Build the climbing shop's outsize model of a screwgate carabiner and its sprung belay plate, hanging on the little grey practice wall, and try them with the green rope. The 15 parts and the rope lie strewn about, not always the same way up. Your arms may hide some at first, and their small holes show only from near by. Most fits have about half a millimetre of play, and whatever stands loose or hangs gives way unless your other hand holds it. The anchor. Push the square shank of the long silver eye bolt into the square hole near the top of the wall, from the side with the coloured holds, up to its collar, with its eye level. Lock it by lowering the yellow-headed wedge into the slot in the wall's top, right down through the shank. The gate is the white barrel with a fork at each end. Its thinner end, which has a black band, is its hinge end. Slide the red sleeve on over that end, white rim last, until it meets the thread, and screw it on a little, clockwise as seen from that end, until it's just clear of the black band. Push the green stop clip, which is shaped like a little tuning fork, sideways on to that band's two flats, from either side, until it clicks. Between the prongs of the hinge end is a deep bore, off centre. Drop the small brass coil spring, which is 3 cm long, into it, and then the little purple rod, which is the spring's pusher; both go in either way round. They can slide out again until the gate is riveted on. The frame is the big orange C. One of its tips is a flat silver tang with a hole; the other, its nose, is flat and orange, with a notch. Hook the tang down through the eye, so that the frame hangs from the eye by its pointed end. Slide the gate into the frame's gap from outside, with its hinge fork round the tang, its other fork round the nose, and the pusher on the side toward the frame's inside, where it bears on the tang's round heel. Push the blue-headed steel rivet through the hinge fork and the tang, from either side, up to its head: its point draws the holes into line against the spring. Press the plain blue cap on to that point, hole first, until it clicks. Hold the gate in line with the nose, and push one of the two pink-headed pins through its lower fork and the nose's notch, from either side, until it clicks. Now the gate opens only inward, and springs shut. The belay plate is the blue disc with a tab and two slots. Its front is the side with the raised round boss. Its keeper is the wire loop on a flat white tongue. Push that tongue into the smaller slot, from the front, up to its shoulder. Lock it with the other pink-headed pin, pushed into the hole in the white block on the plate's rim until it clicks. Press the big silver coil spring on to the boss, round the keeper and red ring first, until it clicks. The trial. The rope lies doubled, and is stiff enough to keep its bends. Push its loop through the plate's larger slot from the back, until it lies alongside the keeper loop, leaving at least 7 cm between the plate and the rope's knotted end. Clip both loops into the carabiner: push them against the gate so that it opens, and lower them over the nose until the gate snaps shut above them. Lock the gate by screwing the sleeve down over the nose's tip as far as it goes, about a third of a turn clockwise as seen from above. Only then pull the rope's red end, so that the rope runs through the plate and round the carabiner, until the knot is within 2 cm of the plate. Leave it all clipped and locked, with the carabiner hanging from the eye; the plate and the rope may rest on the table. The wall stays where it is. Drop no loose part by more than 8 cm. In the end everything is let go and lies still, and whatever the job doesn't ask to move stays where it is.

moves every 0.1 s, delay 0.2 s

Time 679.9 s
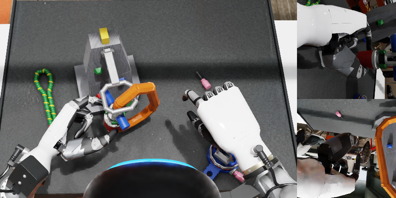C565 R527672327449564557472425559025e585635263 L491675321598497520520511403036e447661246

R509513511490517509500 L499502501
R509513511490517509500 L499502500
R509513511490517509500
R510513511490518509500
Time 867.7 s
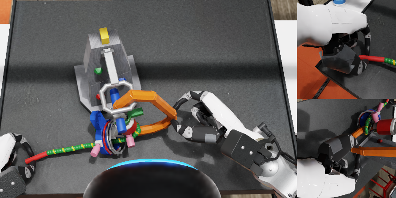C565 R521683326406533511510495599017e580645263 L450707311560578520530501405009e428636251

L491501501499497502496
L489501500499497502496
L488501500500498502496
L487501500500498502496
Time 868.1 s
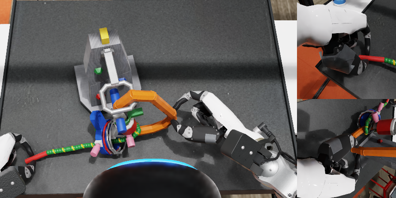C565 R521683326406533511510495599017e580645263 L450707312560578520531501405009e428636251

L485501499499498503496
L488502499499498503496
L493500500
L494500500
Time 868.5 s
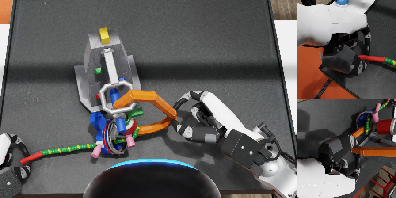C565 R521683326406533511510495599017e580645263 L447707311558579520531501405009e428635250

L495500500
L495500500
L494500501
L494500501
L495500501
L495500500
L495500501
L495500501
L494500501
L495500501
L495500501
L495500501
L495500501
L496500500
L496500500
L497500500
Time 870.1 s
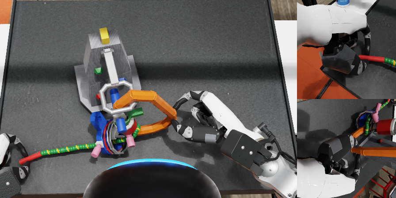C565 R521683326406533511510495599017e580645263 L447708311558579520532501405009e428635250

L498500500
L498500500
L498500500
L498500500
L498500500
L498500500
L498500500500499500525
L498500500500499500525
L498500500500499500515
L503499500500500499505
L505498500
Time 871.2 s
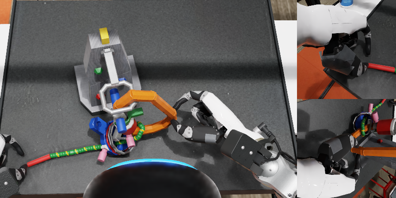C565 R521683326406533511510495599017e580645263 L444708311555581521534502406021e428635250

L505498500
L505498500
L505499501
L505499501
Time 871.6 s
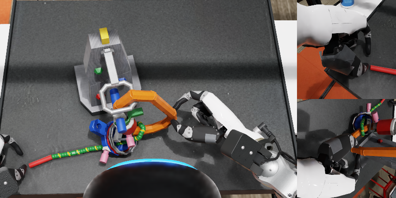C565 R521683326406533511510495599017e580645263 L444708311555581521534502406022e428635250

L504499500
L504499500
L504499501
L504499501
L504499500
L504499500
L504499501
L504499501
L504499501
L504499501
L504499501
L504499500
L503499500
L502500500
hold
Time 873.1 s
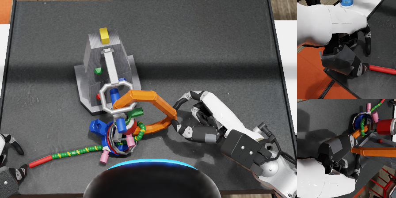C565 R521683326406533511510495599017e580645263 L445708311556580521534501406022e428635250

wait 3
L497490499500501500505
L494480497500501500505
L499475498501502495505
L507478500503503489505
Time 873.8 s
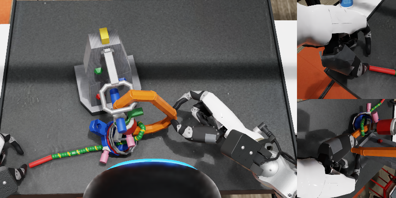C565 R521683326406533511510495599017e580645263 L443705311555581521533502406023e428633250

L515483502504504483500
L514486502505505481500
L510491501504503487500
L509492501504504488500
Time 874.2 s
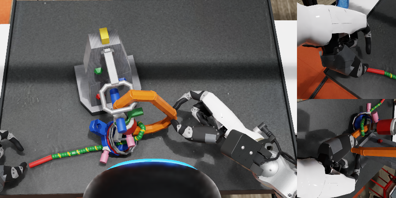C565 R521683326406533511510495599017e580645263 L448699310570569520529499404025e427631249

L510492501503504488500
L510493501503504487500
L504494501502502492500
L503495501502501493500
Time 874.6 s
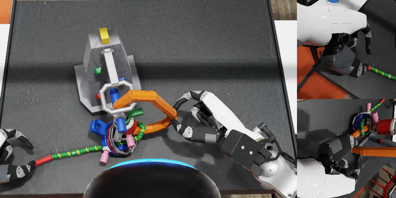C565 R521683326406533511510495599017e580645263 L452697311580557519524499403025e429637249

L504494501502501493500
L506494502503502491500
L506494502503502491500
L505495502502502491500
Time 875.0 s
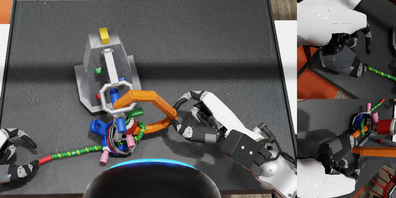C565 R521683326406533511510495599017e580645263 L454696311585549518521499402025e430640250

L502496501501501495500
L500497501
L500498500
hold
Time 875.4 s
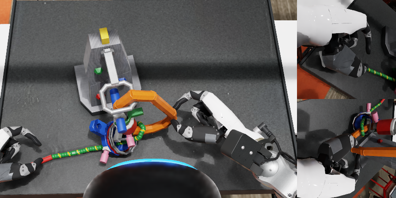C565 R521683326406533511510495599017e580645263 L455695311589543517519500402025e431644251

hold
hold
hold
hold
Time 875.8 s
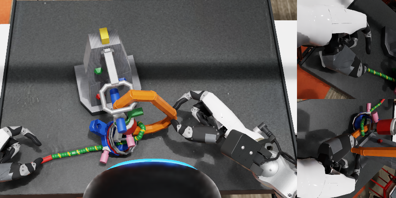C565 R521683326406533511510495599017e580645263 L455695311589543517519500402025e431644251

hold
hold
hold
R500500500500500500514
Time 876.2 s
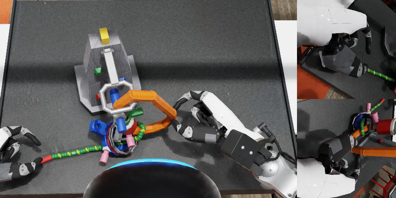C565 R521683326406533511510495599017e580645263 L455694311589543518520500402025e431643250

R500500500500500500508
R500500500500500500506
hold
hold
hold
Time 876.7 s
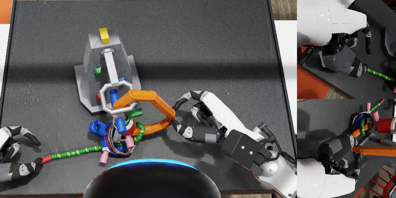C565 R521683326406534511510495599018e580645263 L455695311589543518520500402025e431643250

R500500500500500500519
R500500499500500500519
R500500500500500500512
R500500500
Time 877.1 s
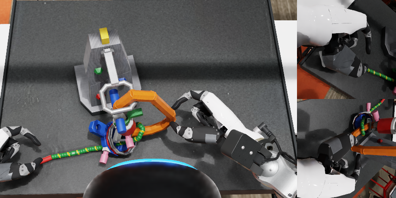C565 R521683326406534511510495599031e580645263 L455695311589543518520500402025e431643250

hold
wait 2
R499500499500499500505
R499500499500499500505
hold
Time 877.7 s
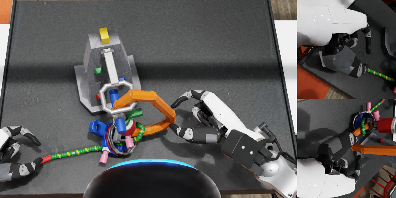C565 R521683326407534511510495599033e580645263 L455695311589543518520500402025e431643250

hold
hold
R506497499
R513494498
R519492498
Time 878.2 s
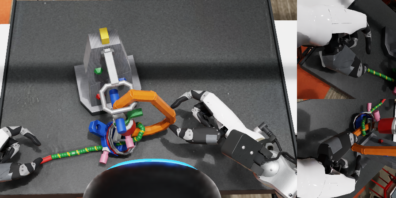C565 R521683326407534510509495599034e581644263 L455695311589543518520500402025e431643250

R521491499
R523491498
R525490497
R526489496
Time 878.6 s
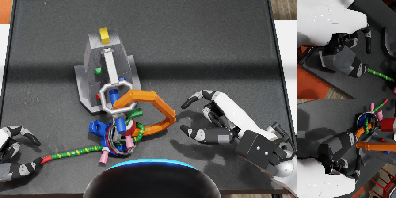C565 R528681325407535509508495600034e583641261 L455695311589543518520500402025e431643250

R525489497
R522490497
R514493499
R512494499
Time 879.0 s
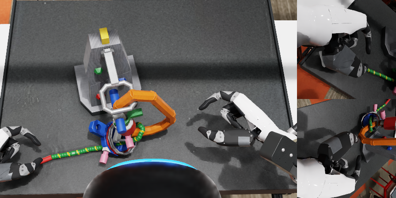C565 R536678323407534509508495600034e585638259 L455695311589543518520500402025e431643250

R512495500
R514496500
R513496500
R513496499
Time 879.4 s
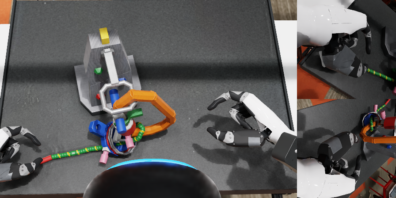C565 R539676322406534509507495600034e586636258 L455695311589543518520500402025e431643250

R512496499
R512496500
R510497501
R508498501
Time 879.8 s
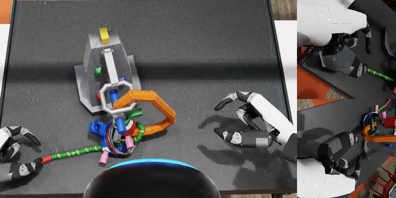C565 R541675321406534509507495600034e586635257 L455695311589543518520500402025e431643250

R506499501
R505500501
R504500502
R504500502
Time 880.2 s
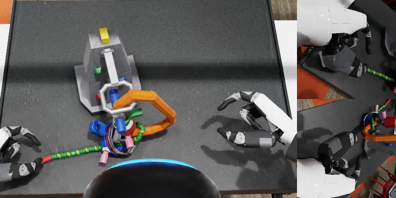C565 R543675321406534509508495600035e586635257 L455695311589543518520500402025e431643250

R504500502
R504500501
R504500502
R504500501
R504500501
R503500501
R503500501
R503500501
R503500501
R503500501
R503500501
R502501501
R502501500
R502501500
hold
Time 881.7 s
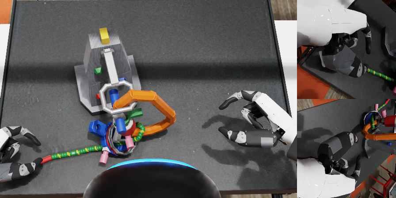C565 R543675322406534510509495599035e586635257 L455695311589543518520500402025e431643250

hold
hold
hold
hold
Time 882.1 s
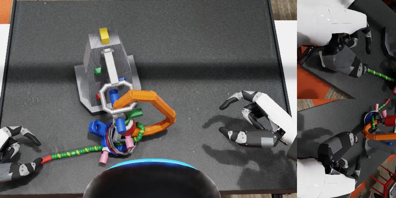C565 R543675322406534510509495599035e586635257 L455695311589543518520500402025e431643250

hold
hold
hold
hold
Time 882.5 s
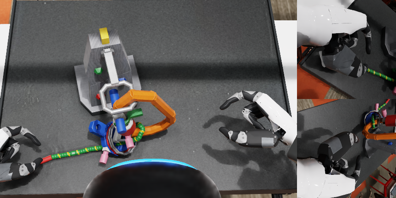C565 R543675322406534510509495599035e586635257 L455695311589543518520500402025e431643250

hold
hold
hold
hold
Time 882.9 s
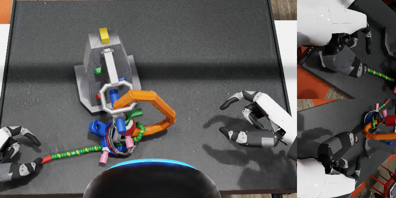C565 R543675322406534510509495599035e586635257 L455695311589543518520500402025e431643250

done
